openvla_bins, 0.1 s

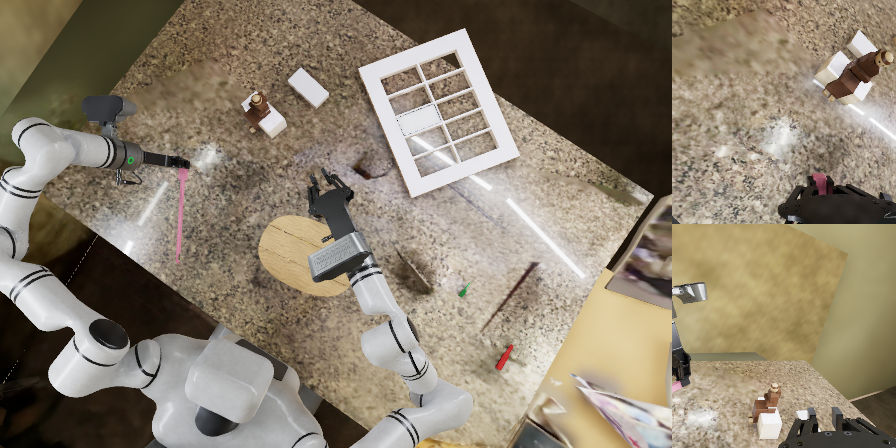R -30 -87 885, -38 -83 40, 85 -49 -20, 21. L -344 -133 1042, 36 -1 93, 93 8 -36, 14. Camera 1163, 1 -11 -99

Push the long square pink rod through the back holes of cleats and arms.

126 130 128 124 124 129 92 136 128 120 131 136 126 0
